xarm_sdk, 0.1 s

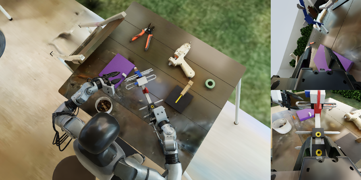R 294 -59 107, 39 78 -49, 88 -47 -5, 30. L 326 183 103, 89 -37 -28, -42 -37 -83, 35. Camera 51 -151 1237, 23 19 -96, 61 -79 -1
right.set_servo_cartesian([294.2, -59.2, 107.0, -173.7, -60.6, 56.4])
right.set_gripper_position(312)
left.set_servo_cartesian([325.8, 182.6, 102.6, -108.5, -28.8, -103.7])
left.set_gripper_position(362)

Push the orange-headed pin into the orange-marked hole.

right.set_servo_cartesian([280.9, -79.4, 116.3, -181.2, -64.4, 70.6])
right.set_gripper_position(0)
left.set_servo_cartesian([309.5, 186.3, 96.6, -116.0, -38.6, -97.9])
